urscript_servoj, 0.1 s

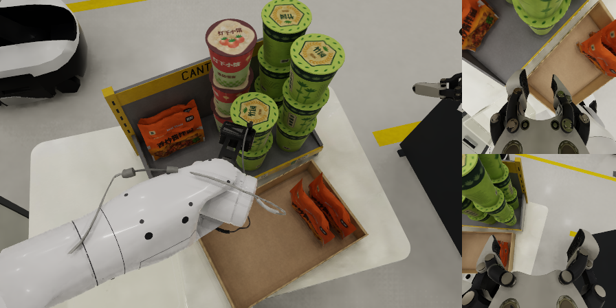R joints -6 2 24 -104 3 -1 52, 492 -438 407, 79 21 -57, 25 -97 0, 125. L joints -18 -72 23 -98 -27 38 -43, 459 -20 220, 39 -22 -90, -56 -83 -4, 44. Camera 196 63 897, 44 -13 -89, -28 -96 0
servoj([-0.1082, 0.0337, 0.4147, -1.8229, 0.0513, -0.0156, 0.9116]) # right
rq_move(3) # right
servoj([-0.3208, -1.2589, 0.4034, -1.7065, -0.4691, 0.6635, -0.7476]) # left
rq_move(167) # left

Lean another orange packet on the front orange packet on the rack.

rq_move(0) # right
servoj([-0.2178, -1.3012, 0.3019, -1.6979, -0.6068, 0.8169, -0.7164]) # left
rq_move(165) # left
